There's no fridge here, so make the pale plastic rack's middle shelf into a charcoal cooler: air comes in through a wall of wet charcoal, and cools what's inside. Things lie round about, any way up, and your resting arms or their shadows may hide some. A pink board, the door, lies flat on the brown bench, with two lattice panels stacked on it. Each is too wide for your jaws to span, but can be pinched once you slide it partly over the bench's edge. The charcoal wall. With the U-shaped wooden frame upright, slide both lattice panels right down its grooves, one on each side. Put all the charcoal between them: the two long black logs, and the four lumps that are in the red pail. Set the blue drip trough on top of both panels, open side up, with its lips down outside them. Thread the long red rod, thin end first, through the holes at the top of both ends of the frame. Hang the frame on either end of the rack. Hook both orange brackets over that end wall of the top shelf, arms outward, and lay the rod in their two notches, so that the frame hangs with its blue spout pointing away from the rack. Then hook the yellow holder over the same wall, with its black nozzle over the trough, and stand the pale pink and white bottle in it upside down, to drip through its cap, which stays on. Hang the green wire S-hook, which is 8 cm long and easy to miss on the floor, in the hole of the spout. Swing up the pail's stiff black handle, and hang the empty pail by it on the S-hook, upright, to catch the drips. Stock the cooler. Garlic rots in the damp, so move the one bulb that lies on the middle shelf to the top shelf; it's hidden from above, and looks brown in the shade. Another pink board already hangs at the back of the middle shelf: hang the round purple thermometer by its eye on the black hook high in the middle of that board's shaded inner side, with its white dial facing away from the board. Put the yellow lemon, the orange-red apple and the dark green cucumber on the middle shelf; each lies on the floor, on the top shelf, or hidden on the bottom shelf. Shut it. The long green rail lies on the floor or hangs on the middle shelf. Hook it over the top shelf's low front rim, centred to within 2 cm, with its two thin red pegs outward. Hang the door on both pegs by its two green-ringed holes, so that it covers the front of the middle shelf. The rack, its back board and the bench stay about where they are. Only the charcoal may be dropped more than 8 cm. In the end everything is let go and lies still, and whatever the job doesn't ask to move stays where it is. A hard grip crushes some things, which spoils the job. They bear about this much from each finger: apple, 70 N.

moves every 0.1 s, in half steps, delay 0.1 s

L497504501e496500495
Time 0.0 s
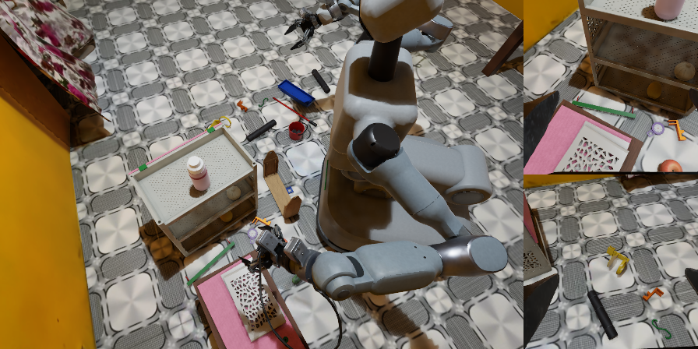C560 R528712533419556484479497598102e668684502 L489717312433560544554499584102e627684292

L487518504503504499500e482502486
L472540510506510496500e461506471
L460562513507512495500e441508461
L452584518506514492500e426506456
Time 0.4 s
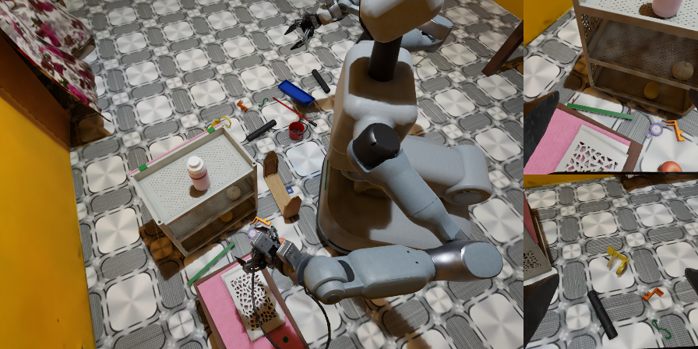C560 R528712533419556484479497598102e668684502 L484724314437559549559496581102e620684287

L452606520506518488500e411502450
L454626519501520485500e396498449
L461642511496520482500e387490453
L471650503490522479500e380480459
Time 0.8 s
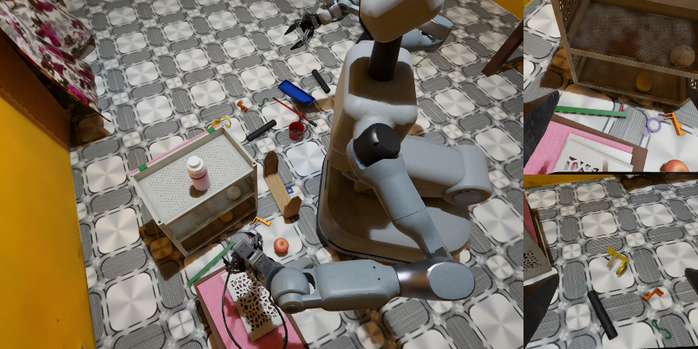C560 R528712533419556484479497598102e668684502 L474748319450564558569489571102e600683278

L484652483481524479500e374470465
L496648455474522480500e378462476
L504634426468522479500e382454485
L511612400464522482500e387448492
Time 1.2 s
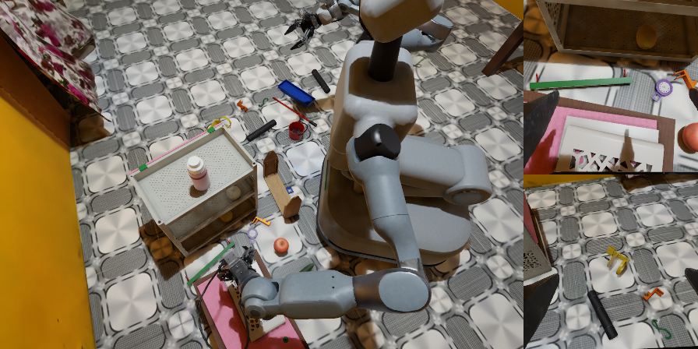C560 R528712533419556484479497598102e668684502 L473778312470580553580490560102e576676272

L508584378463520485500e399444500
L509560363462516487500e412446505
L505532363463514488500e427448510
L502514377469512491500e441456510
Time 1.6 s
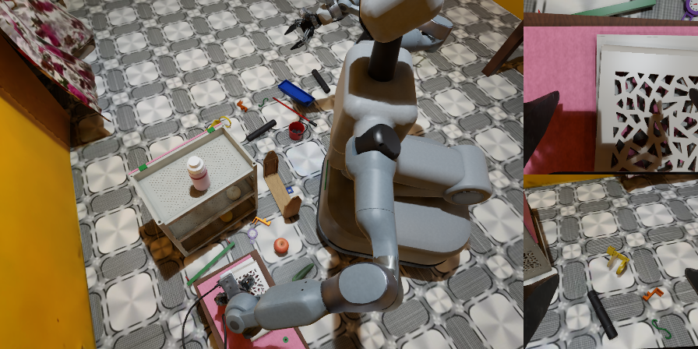C560 R528712533419556484479497598102e668684502 L474790287484593533587497550102e558666272

L502502404476510494500e459466510
L501496437486504497500e477476506
L498496474494502499500e492490503
L499498493
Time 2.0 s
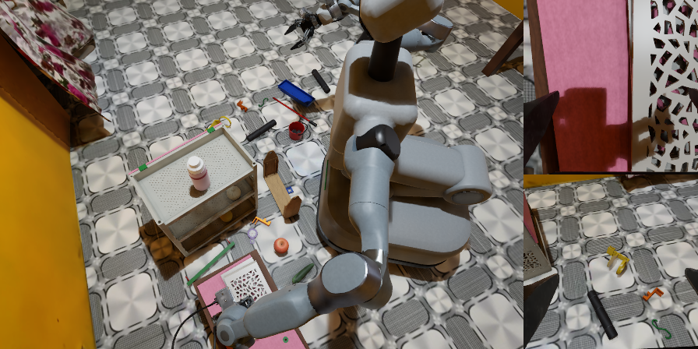C560 R528712533419556484479497598102e668684502 L474790274488597523589500546102e551660274

hold
hold
hold
hold
L498500499500498500460
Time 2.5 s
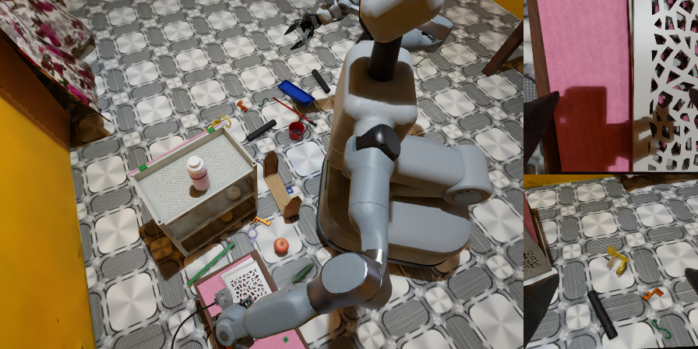C560 R528712533419556484479497598102e668684502 L474790274489597523589500546102e551660274

L498500499500498500460
L498500499500500500460
L500500500500500500460
L500500500499500502460e505504498
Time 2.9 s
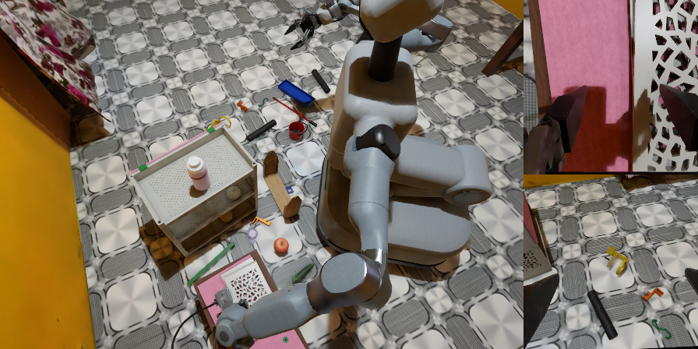C560 R528712533419556484479497598102e668684502 L474790274489597523589500546049e551660274

L499500502499500502460
L501502503500502500466
L501500503501502498480
L503500499501500498494e503506499
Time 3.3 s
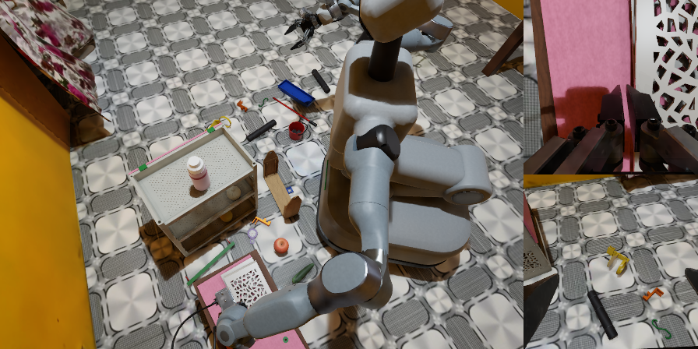C560 R528712533419556484479497598102e668684502 L474790274488597523589500546000e551660274

Le511510497
hold
hold
L503514499
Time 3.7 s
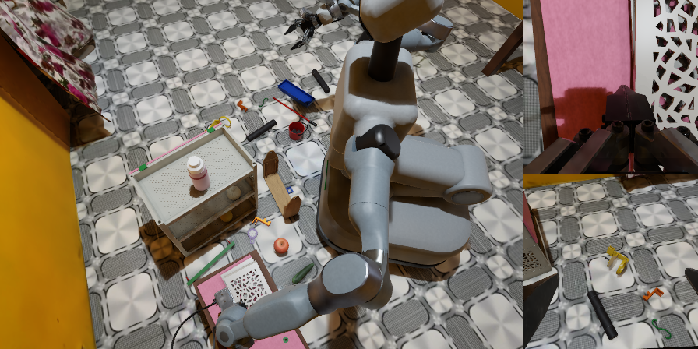C560 R528712533419556484479497598102e668684502 L474789274488596523589500546000e550660274

L503526499
L506528496
L507528495
L504526497
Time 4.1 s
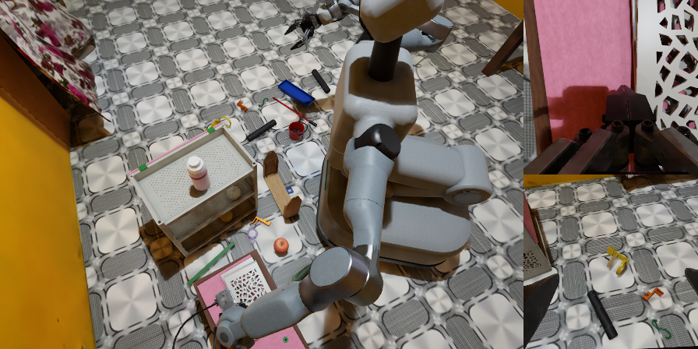C560 R528712533419556484479497598102e668684502 L474795274488596524588500547000e543658276

L504526497
L503524499
L501512498
hold
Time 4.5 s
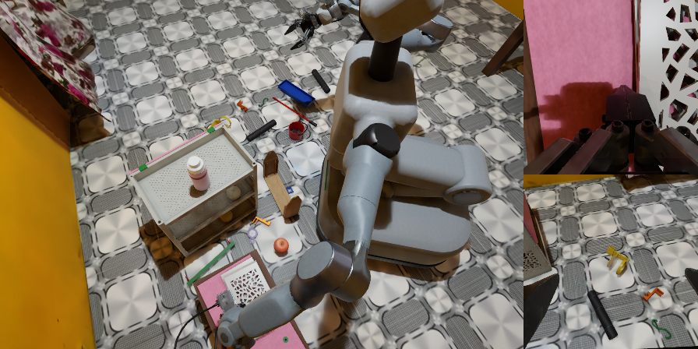C560 R528712533419556484479497598102e668684502 L474798274488597523589499546000e540658277

L508500506
L520500513
L517500515
L516500517
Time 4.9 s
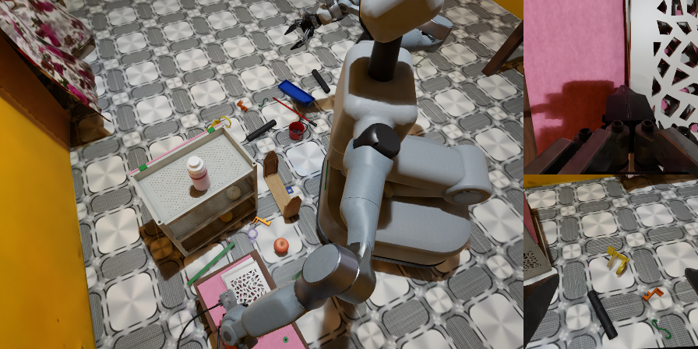C560 R528712533419556484479497598102e668684502 L477799274488597523588499547000e544659276

L520500517
L519502516
L515498519
L520498519
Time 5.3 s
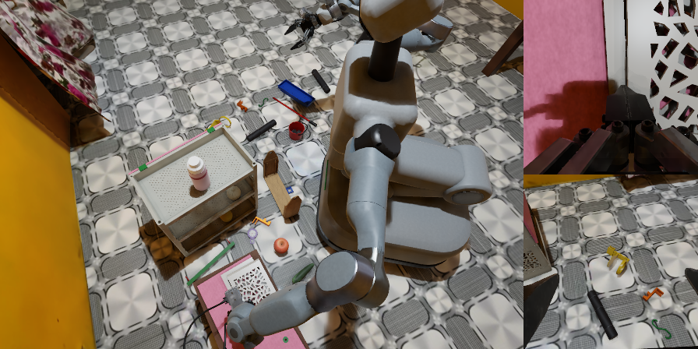C560 R528712533419556484479497598102e668684502 L481798276489597522589500546000e552663273

L514500521
L504494527e560548492
L508492520e556542495
L510496521
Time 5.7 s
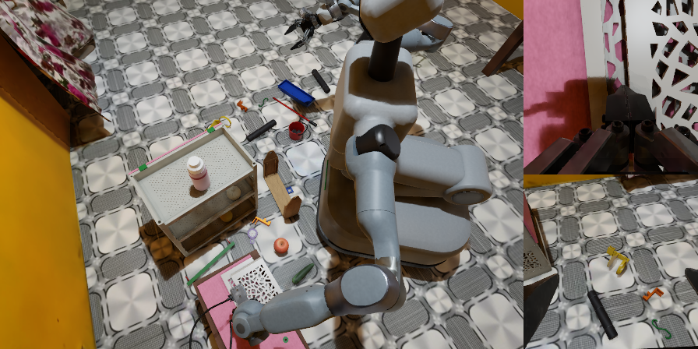C560 R528712533419556484479497598102e668684502 L486799279489597523588499547000e565671271

L510496516
L515498514
L519500516
L510500512
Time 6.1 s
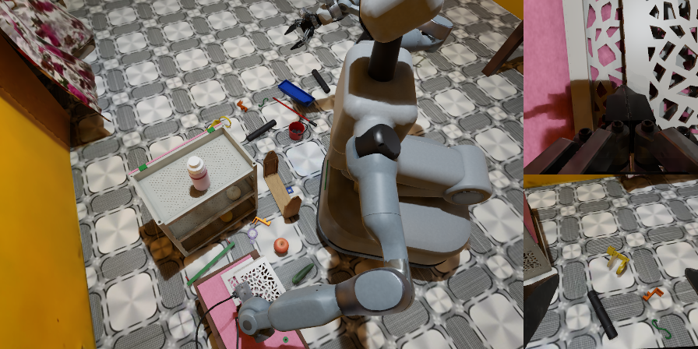C560 R528712533419556484479497598102e668684502 L488799280488597523588500547000e570674271

L503500508
L498484504
L496470503
L492458503
